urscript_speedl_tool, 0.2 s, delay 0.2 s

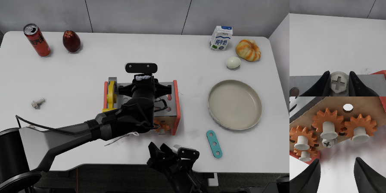R 62 734 159, -39 48 78, 80 60 4, 39. L 23 631 339, 8 65 75, 99 -10 -2, 20. Camera 851, 2 91 41, 100 -3 0

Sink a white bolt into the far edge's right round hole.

speedl(in_tool([0.000, 0.000, 0.000, 0.00, 0.00, 0.00]), a=5) # right
rq_move(157) # right
speedl(in_tool([-0.003, -0.001, 0.001, 0.00, 0.00, 0.00]), a=5) # left
rq_move(255) # left
